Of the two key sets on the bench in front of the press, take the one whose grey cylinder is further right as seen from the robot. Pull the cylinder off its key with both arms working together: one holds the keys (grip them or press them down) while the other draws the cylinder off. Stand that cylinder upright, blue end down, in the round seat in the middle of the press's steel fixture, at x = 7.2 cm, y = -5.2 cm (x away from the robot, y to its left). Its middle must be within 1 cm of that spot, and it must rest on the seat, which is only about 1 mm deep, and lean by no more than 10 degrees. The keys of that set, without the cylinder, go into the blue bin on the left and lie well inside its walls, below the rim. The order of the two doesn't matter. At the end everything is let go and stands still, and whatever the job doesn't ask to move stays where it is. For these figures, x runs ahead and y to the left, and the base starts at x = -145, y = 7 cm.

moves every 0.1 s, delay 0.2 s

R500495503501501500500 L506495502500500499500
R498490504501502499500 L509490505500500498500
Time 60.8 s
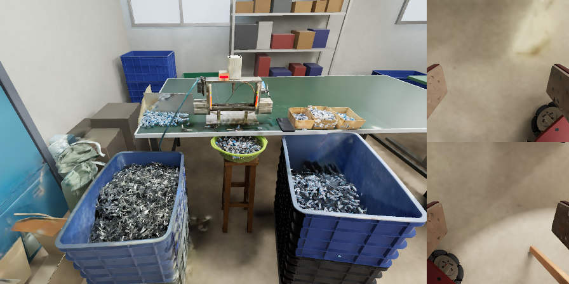C533 R596724271498594533600501502074e602634178 L397728267500595530600501499074e391634178 E500533

R498481508502504499493 L521482508500501495493
R497474512503505499493 L530475511501501493492
R498471514503506498494 L534472511501501493493
R498469515504507498495 L536471511500501492500
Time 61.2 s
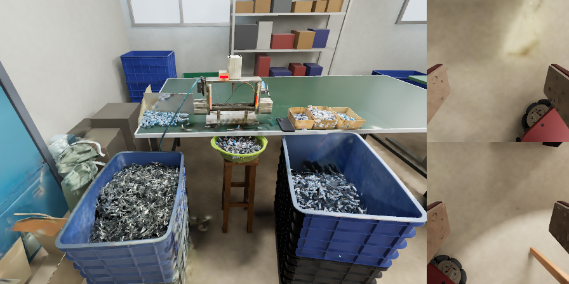C533 R596717275502593537600500495068e600635178 L407721269507595530600493498067e393634179 E500533

R498468515504507498495 L537470512500501492495
R498468516504507498500 L538470513501502492500
R497468516504507498494 L538470513501501492495
R497468515504507498495 L537470512501501492495
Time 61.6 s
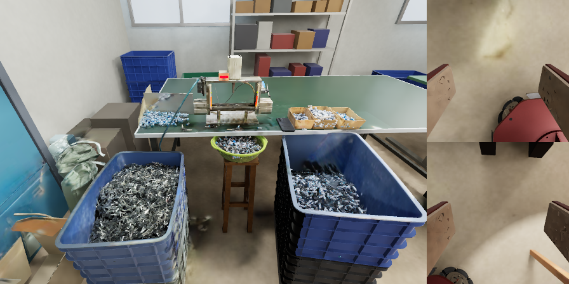C533 R597703281509591541599498483062e594635180 L425708273520593529598480496060e398635181 E500533

R498468515504507498495 L537470512501501492494
R498468516503507498500 L537470513500501492500
R498468516504507498495 L538470513500501492495e503503519
R498468516504507498495 L538470513501501492500e500503520
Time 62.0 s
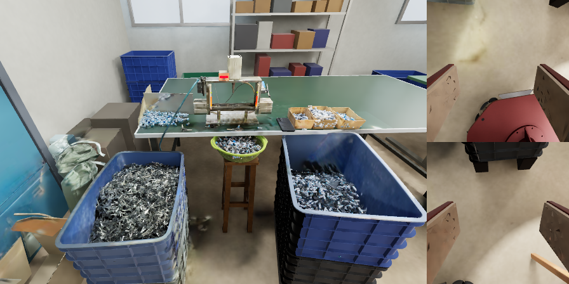C533 R597687289518587546595496470054e586636185 L445693277535589529594466494052e404636187 E500533

R498468516504507499494 L537470513501502492494
R498467516504507499495 L537470513501502492495
R498467516504508498495 L538470513501501492495
R498467516504508498500 L538470513501501492500e502501524
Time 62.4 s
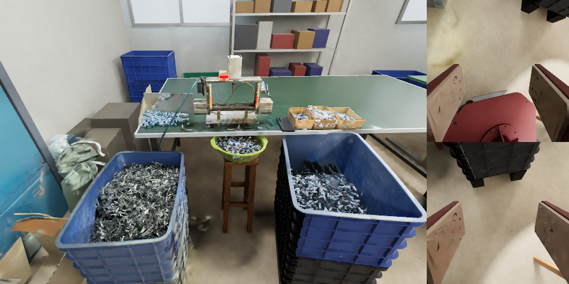C533 R597675295525584548592496460047e580636192 L460682281545585528589455492046e407637194 E500533

R499468516504507498495 L538469513501501492494e497501527
R498467516504507498495 L537470512501502492495
R498467516504507498494 L537470513501501492495
R498467516504507498500e498498530 L538470513501501492500e505498528
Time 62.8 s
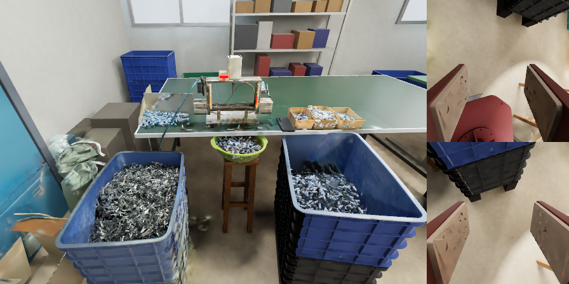C533 R598661302533580549585496448041e574636203 L478668285557578527582444490038e411637203 E500533

R498466516504507498495e502498532 L538469513501501492494e500497532
R498466516504507498500 L537470513501502492495
R499467516504508498495 L538470514501501492495
R498466516504507498495 L538469514501501492500e508493529
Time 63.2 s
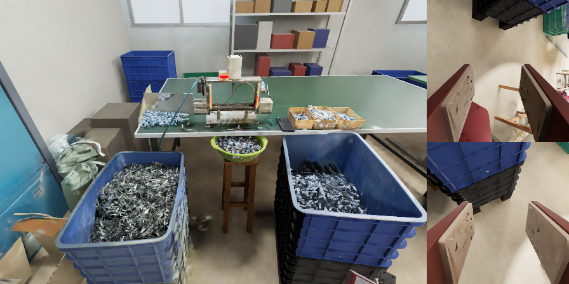C533 R598647309541576550579498438034e571634215 L496655289567570526574434488031e415635213 E500533

R498468515504507498500e499492532 L537470513501501492500e501493532
R499470514504507498500e502492531 L534473512501501493500
R499477511503504498500 L523480510501501495500
R499485507502503499500 L515486508501500497500e495495521
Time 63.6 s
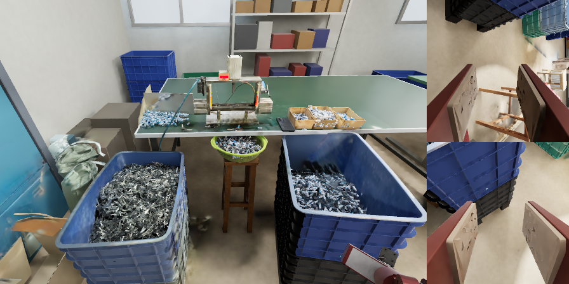C533 R598634315549572549571499430030e568631227 L513643293575561525565425487028e419632223 E500533

R498492503 L506494506e490497517
R498497501 L499499505
L497500504
L497501504
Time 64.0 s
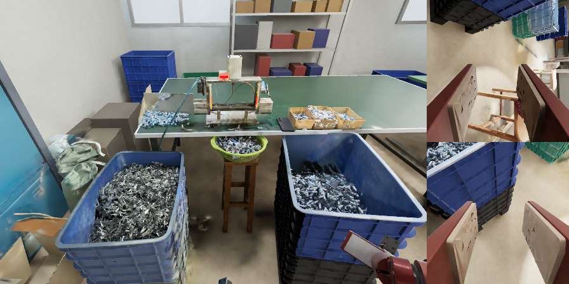C533 R598630317551571549569500428030e568629232 L518638294578558525562423486028e420631228 E500533

L498501504
L498500504
L498500503
L499501502
hold
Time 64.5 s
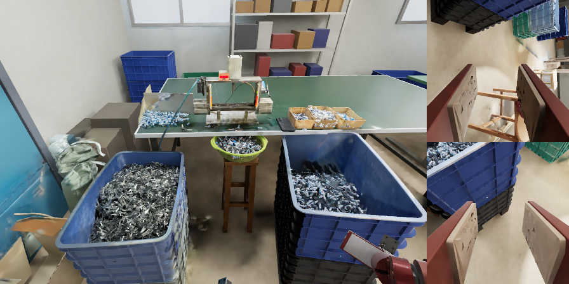C533 R597630317551571549569500428030e568629232 L518639294577558525562423486028e420631229 E500533

hold
hold
E330615
E330615
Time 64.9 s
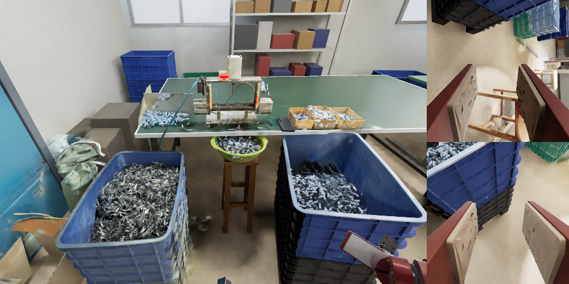C533 R597630317551571549569500428030e568629232 L518639294577559525563423486028e420631229 E492539

E376569
E446517
E488501
hold
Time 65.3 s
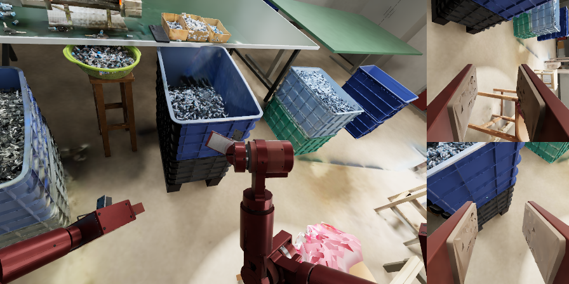C548 R544625353521571567596500470030e560624264 L486634294555559559562423518028e433625189 E468556

hold
B505498503
B509495506
B513493507
B516492508
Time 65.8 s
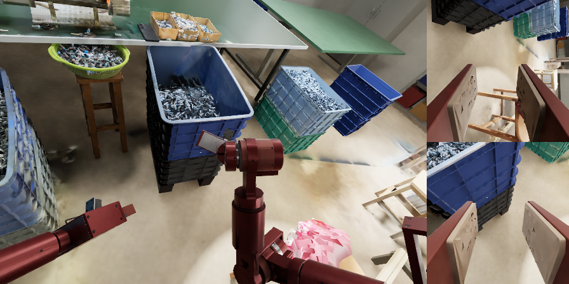C547 R544625353521571568596500471030e560624265 L486634294555559559562423518028e433625190 E466556

B517491508
B518491508
B518491509
B518491509
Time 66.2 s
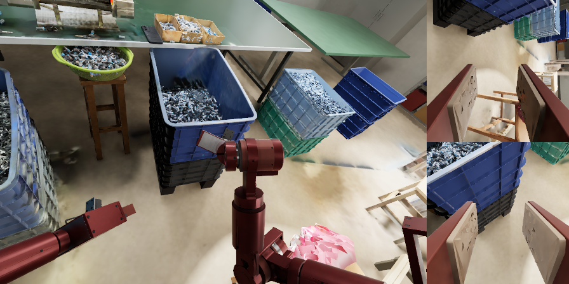C547 R544625353521571568596500471030e560624265 L486634294555559559562423518028e433625189 E466556

B518491509
B517491509
B517491509
B517491509
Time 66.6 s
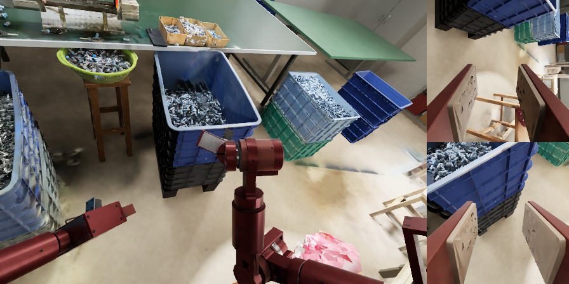C547 R544625353521571568596500471030e560624265 L486634294555559559562423518028e433625189 E466556

B517491509
B518491509
B518490508
B518490508
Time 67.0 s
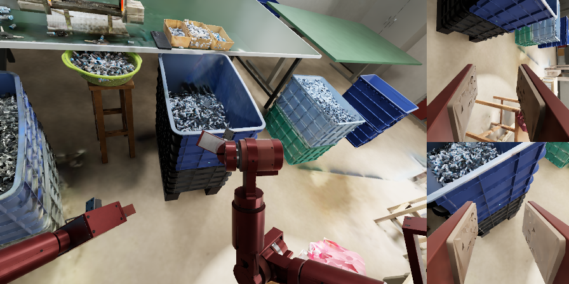C547 R544625353521571568596500471030e560624265 L486634294555559559562423518028e433625189 E466556

B518490509
B517491509
B517491509
B517491509
